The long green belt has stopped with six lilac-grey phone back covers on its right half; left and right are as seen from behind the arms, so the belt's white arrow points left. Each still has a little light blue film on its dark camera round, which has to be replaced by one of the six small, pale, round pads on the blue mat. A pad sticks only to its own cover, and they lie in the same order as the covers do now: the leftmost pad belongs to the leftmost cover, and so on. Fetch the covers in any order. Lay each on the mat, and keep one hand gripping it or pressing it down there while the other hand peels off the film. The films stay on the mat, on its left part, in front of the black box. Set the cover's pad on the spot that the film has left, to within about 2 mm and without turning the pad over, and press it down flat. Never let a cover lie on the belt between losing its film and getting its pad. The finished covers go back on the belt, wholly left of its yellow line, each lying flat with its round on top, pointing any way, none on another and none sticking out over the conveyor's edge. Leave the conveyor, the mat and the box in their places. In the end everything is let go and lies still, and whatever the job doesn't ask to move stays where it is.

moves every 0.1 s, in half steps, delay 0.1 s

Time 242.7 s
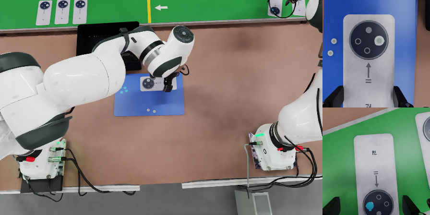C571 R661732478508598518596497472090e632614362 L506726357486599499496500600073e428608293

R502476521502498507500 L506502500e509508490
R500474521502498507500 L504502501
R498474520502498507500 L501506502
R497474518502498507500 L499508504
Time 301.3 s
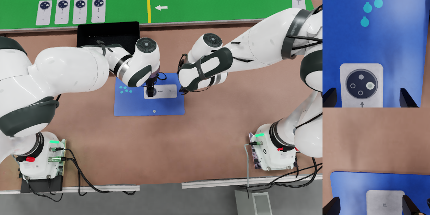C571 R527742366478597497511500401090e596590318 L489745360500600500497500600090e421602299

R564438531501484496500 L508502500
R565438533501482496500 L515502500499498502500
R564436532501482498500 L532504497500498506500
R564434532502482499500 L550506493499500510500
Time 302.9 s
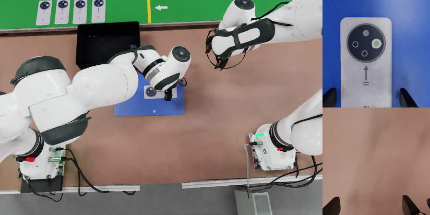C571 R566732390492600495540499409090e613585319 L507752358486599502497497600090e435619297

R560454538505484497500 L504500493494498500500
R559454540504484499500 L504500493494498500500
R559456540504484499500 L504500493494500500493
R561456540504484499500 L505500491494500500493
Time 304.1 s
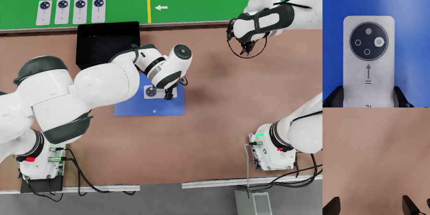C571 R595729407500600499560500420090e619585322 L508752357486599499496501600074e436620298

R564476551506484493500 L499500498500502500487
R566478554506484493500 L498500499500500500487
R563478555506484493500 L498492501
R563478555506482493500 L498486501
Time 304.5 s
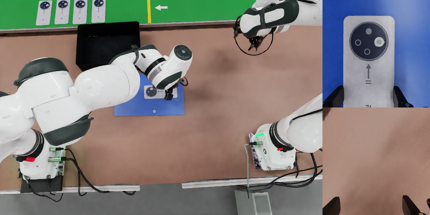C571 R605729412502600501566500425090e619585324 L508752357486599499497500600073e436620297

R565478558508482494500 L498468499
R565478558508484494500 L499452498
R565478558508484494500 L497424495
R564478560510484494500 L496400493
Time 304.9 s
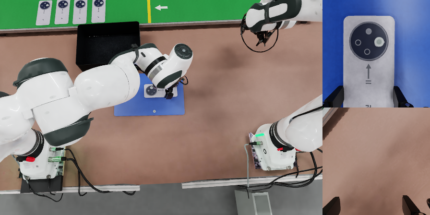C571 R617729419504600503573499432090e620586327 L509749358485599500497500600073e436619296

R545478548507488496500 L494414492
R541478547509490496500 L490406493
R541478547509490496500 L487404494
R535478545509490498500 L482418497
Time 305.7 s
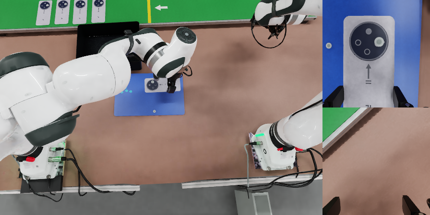C571 R631729427507599507580498440090e621589332 L510730357488599497497502600073e430611295

R559476562511486497500 L479480502505500504490e488484490
R557478564511484497500 L479486500505500505490
R555478563511484497500 L482490499
R554478565511486499500 L482494499
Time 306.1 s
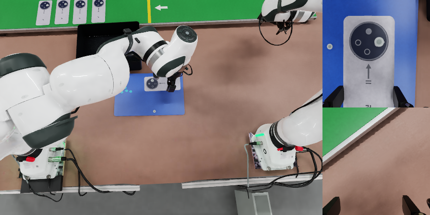C571 R643729434510599511585497448090e623591336 L510727357487599498497501600073e430610294

R552476565511486499500 L482494503
R554476567512486501500 L485492502
R554476567512486501500 L492490500
R556476566512486501500 L497490497
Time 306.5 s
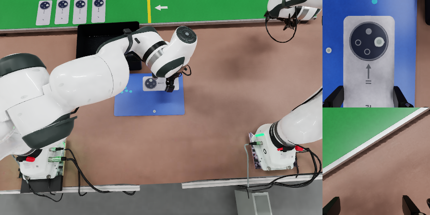C571 R652729440510599514589498455090e625593340 L508727357485599500497500600073e429610293

R556474566513486499500 L499492496
R556474568513488499500 L501498496
R556472568513488499500
R555472570513486499500 L502504499
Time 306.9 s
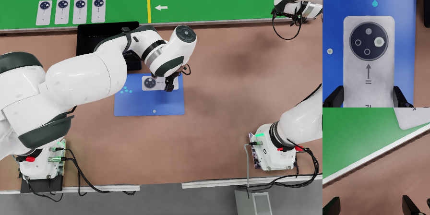C571 R661730445510598517592498461090e627595344 L508726357485599500497500600073e428608293

R555472570513486499500 L502504499
R557470570515486500500 L504502501
R557470570515486500500 L503502503
R559470571515486500500 L503502505
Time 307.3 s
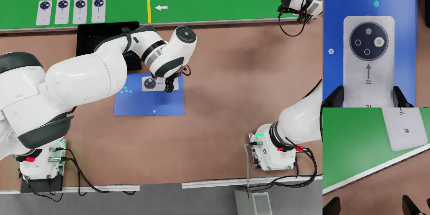C571 R671730451509597521595498468090e631599348 L508726356485599499497500600073e428608293

R559470571513486499500 L503502505e507506491
R559470571513486499500 L503502505e507506491
R558472573512486501500 L503502505
R557472572514486502500 L503502503
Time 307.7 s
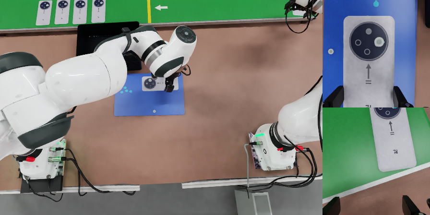C571 R680731457508597524597498475090e636602352 L508726357485599500496500600073e428608293

R553474569512486501500 L504504501
R547474563512488501500 L504506499
R538472556510490501500 L503506497
R520468547508494502500 L503506497
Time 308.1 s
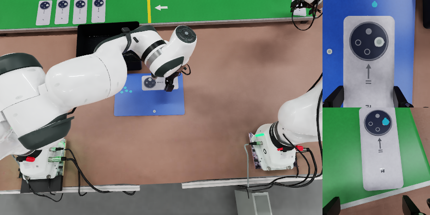C571 R690732463507596528598498482090e642607356 L508726357485599500496499600073e428609293

R515466544508494502500 L502504499
R509464540507496504500
R510462538507496504500
R511462536507496504500 L504498501
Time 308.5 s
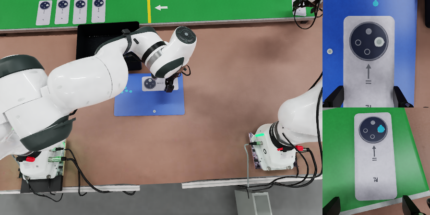C571 R693733466507595530599498485090e644610358 L508727357485599500496500600073e429609292

R511462536508496502500 L504498499
R509462536508496502500 L504498499
R509464536508496502500
R505462533507496504500
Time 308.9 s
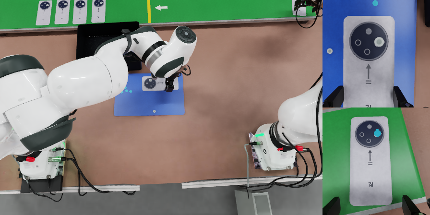C571 R696734468506595531599498486090e646611358 L508726357486599500497500600073e429609292

R502462530505498504500
R499460527505498504500
R495458526506498502500
R493458523506498502500
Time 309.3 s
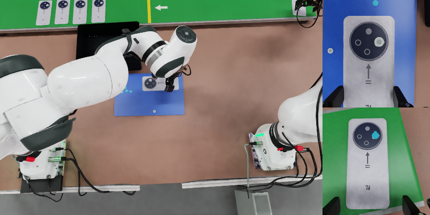C571 R697734469505595531599499487090e647612359 L508726357486599500497500600073e429609292

R493458523506500502500
R495462519
R495470509
R494480500
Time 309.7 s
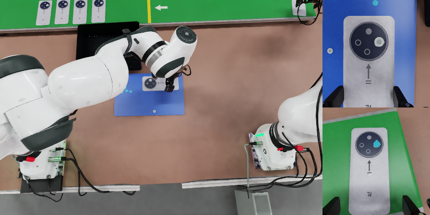C571 R697731473505594533599499488090e647612359 L508726357485599500497500600073e429609292

R493488494
R494494490
R496500491
R496502491
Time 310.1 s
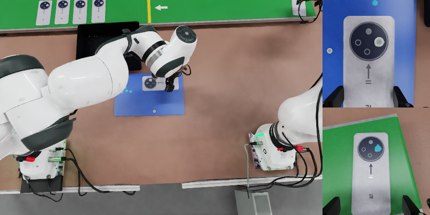C571 R697729473504594534599500488090e647612358 L508726357485599500497500600073e429609292

R498504491
R500502494
R501500496
hold
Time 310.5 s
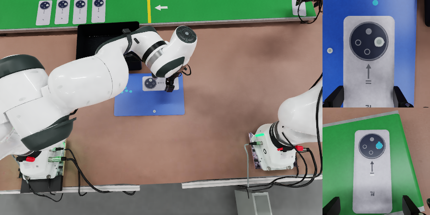C571 R696729472504594533599500488090e647611358 L508727357486599500497500600073e429609292

R504498501
R504498501
R503500503
hold
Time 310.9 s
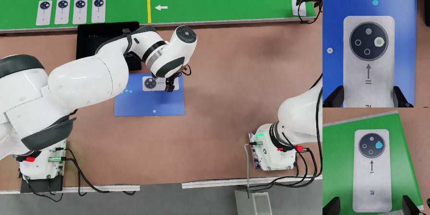C571 R696729471504594533599500488090e647611358 L508727357486599500497500600073e429609292

hold
hold
R501510504 L498484501
R498518506 L495470503
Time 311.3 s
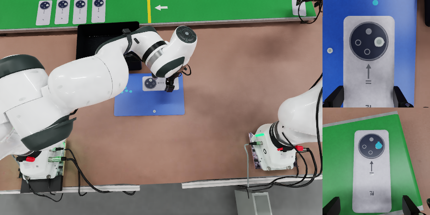C571 R696729472505594533599500488090e647611358 L508726357486599499497500600073e429609292

R498532506 L484460518501508498490
R498546506501502502500 L473454536501514498490
R500556508 L458460553500522500490
R501560511 L447470564500526500490
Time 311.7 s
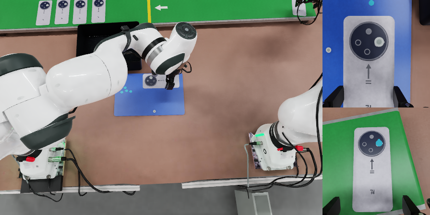C571 R695731471504594533599500487090e646611358 L508723360487599500500500600073e429609293

R503556513 L439480568501530502490
R503548513 L435486569501532502490
R504536516 L435490567503532503490
R505528518 L440490564504532501490
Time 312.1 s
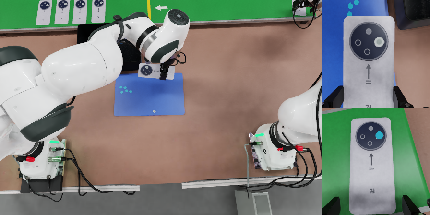C571 R695738470505594533599500486090e647614360 L503721370487599500512502599073e427608297

R505520518 L442490565506532502490
R505516518 L442490565506534502490
R505514518 L442490565504534501490
R505514518 L444490565504534499490
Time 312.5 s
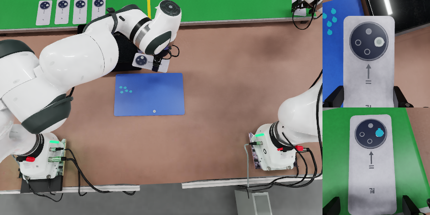C571 R695739470505594533599499486090e647615361 L496721380486599501526502597073e426607301

R505514518502498501493 L444490565504534499490
R505514518502498501493 L445490563504534499490
R505512518502500501491 L446490560504534499490
R506510514 L448490558504534499490
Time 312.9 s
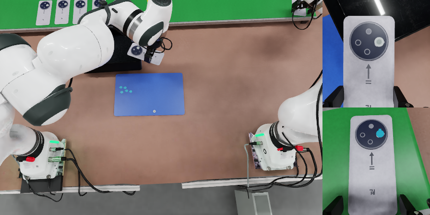C571 R695740471505594533599500487083e647615361 L490721391487599503539502592073e425607305

R506506510500500500494 L448490558504534501490
R503500505 L448490560504534501490
R499498502500500500493 L448490560504534501490
R497500497 L451490563504534499490
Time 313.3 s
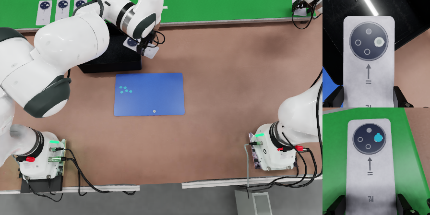C571 R696741473505594534599500486077e648617362 L483721401488599505552502585073e423607310

R497500495498500501484 L451490563504534499490
R496500493498500501487 L453488564504534499490
R496500493498500501487 L453488564506534502490
R496500493498500501487 L455486564506534502490
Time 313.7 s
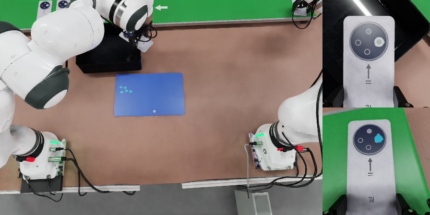C571 R696740473505594535599500486074e649617362 L476722411490599506563502577073e421607315

R496496493 L457486565506534502490e469490535
R496492493 L458486567506534502490e471492537
R496478493 L460488568506534502490
R496466493 L460486570506534502490
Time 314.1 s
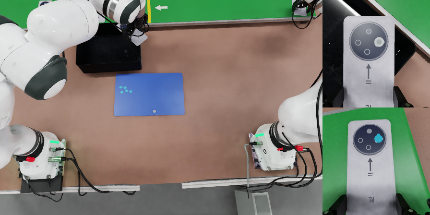C571 R696740473505594534599500486074e648617362 L470722421491599508574501568073e419607320

R496446493 L460486570506534502490
R498428493 L460488570506534502490
R502424492 L459492572505534504490
R503430490 L460496574507534504490
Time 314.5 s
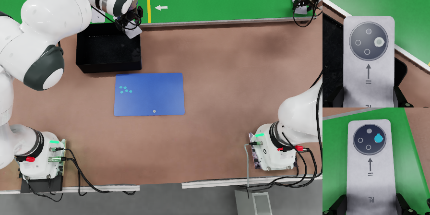C571 R695735474503594534599502487074e648615361 L463720431494599509584500555073e415608326

R503448488 L462500576507532504490
R502468486 L461502578507532504490
R502480486 L463504581507534504490
R502484484 L463504581507534504490
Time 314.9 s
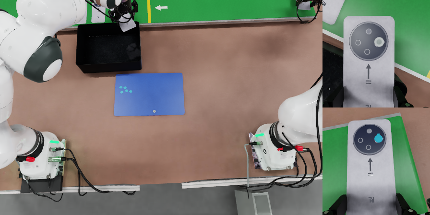C571 R695731474502594535599502488074e648613359 L457720440496599510590500544073e413609331

R502484486 L465504581507534504490
R502484486 L465504581505532504490
R500484485 L467504580505532504490
R497486489 L468504578505532504490
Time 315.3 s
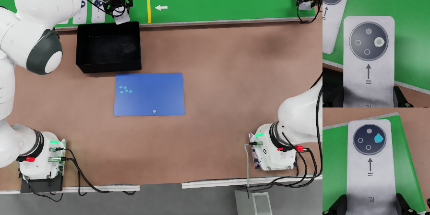C571 R696730473503594534599501487074e648613359 L451720450497599512595499530073e410613337

R498490491 L469510574503532503490
R499496496 L469514572501532502490
L473530567501530502490
R502504501 L476544562501526502490
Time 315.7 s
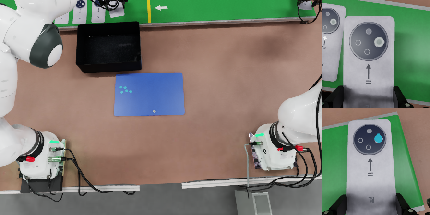C571 R695728472504594533599500486074e646611358 L444721461499599513599499517073e407617343

R501504502 L486560548501520502490
R501502504 L497568534502516501490
R503502505 L506556523502512501490
R503502505 L512548518504508499490
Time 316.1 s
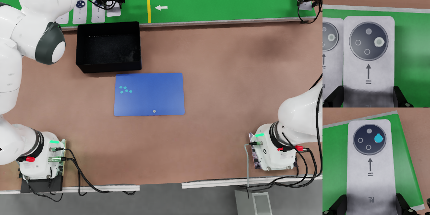C571 R695729472504594533599500486074e646611358 L440729467498599512600501508073e406624349

R501502504 L514538516504506499490
R503502505 L513532514504506499490
R503502505 L511524513505506497490
R503502505 L509522513505504497490
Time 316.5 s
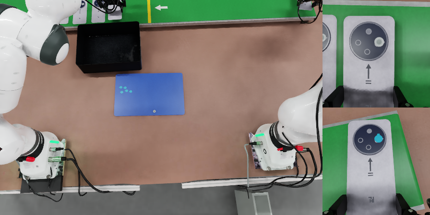C571 R695729472504594533599500486074e646611358 L440735467498599512600501507073e407628351

R501502504 L509520513505504497490
R503502505 L509520511504504499490
R503502505 L509520511504504499490
R503502505 L509520511504504499490
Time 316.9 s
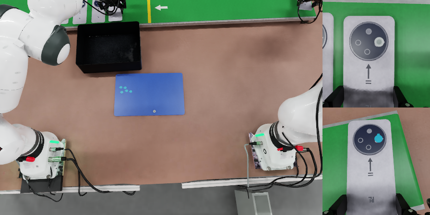C571 R695729472504594533599500486074e646611358 L440738467498599511600501507073e407629351

R501502504 L509520513505504497490
R501502504 L509514513505504497490
R501504504 L509510513505504497490
R501504502 L509508511504504499490
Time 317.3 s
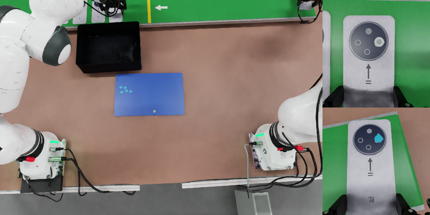C571 R696728472504594533599500486074e646611358 L440739467498599511600501507073e407630352

R501504502 L509506511504504499490
L509506511504504499490
L508506508504504499490
L505504505
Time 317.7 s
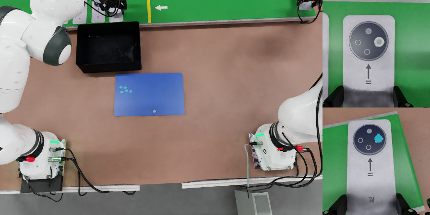C571 R696729472504594533599500486074e647611358 L441740468499599512600501506073e407631352

L503502503
hold
hold
hold
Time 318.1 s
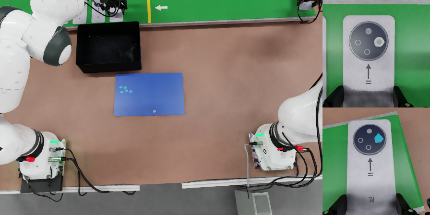C571 R696729472504594533599500486074e647611358 L441740469499599513600500505073e407631352

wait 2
R491498495500496500490 L502502501500500500517
R482496491 L502502501500500500517
R465496478500490500490 L502500501500500500517
R450494465501486498490 L501498498500500500507
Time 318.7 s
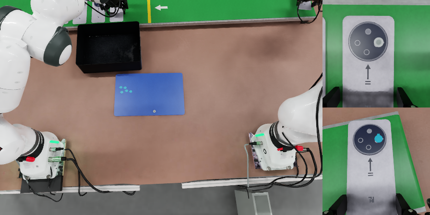C571 R695729472504594533599501487074e646611358 L442741469499599514600500505086e407631352

R432492447501480498490 L499478498
R417486433501476498490 L499460498
R408480422500476500490 L499446496
R426478429500480500490 L496446493
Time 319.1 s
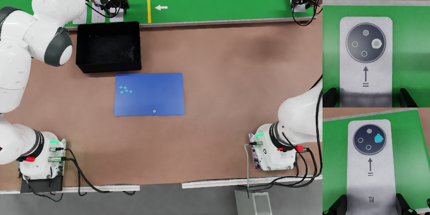C571 R687731470501594534600500496074e645609356 L443741470500599515600499505090e407632352

R433478429500482500490 L492430485
R436480432502482501490 L489416478495498503500
R432484431502482501490 L490406468493494504460
R426486429502482501490 L494402457493490504460
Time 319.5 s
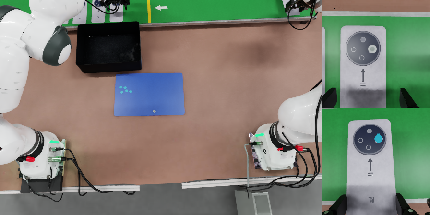C571 R677730463498594533600500506074e643603351 L444734471501599517600498505089e407630351

R419486425502480501490 L497418443493482504460
R414484422501478502490 L501436430493476504460
R411484419501478502490 L501452417490472506470
R432482431503484503490 L492464425490476506474
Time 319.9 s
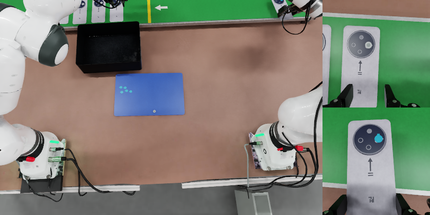C571 R665730456495595532599500516074e641599347 L448725468501599516599497510041e408624348

R433482429504484501490 L490472424490476506490
R431484427504482501490 L488476424492474506500
R422486422502480501490 L490478418492472506500
R438486433502484501490 L488478426492476506500
